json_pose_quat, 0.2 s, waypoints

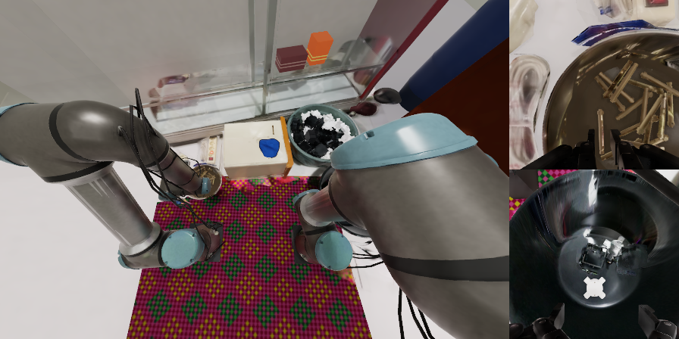R 227 -571 94, -1 0 -100, 100 -8 -1, 87. L 330 411 -144, 2 0 -100, -1 -100 0, 22. Camera 67 9 747, 38 1 -93, 2 -100 -1
{"right": {"position": [0.227, -0.571, 0.094], "rotation": [0.001, -0.736, -0.677, 0.004], "gripper": 0.087}, "left": {"position": [0.330, 0.411, -0.144], "rotation": [0.001, -1.000, 0.003, -0.008], "gripper": 0.022}}

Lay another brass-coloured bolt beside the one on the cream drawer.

{"right": {"position": [0.228, -0.571, 0.093], "rotation": [0.002, -0.736, -0.677, 0.001], "gripper": 0.088}, "left": {"position": [0.329, 0.412, -0.147], "rotation": [0.002, -1.000, -0.007, -0.008]}}
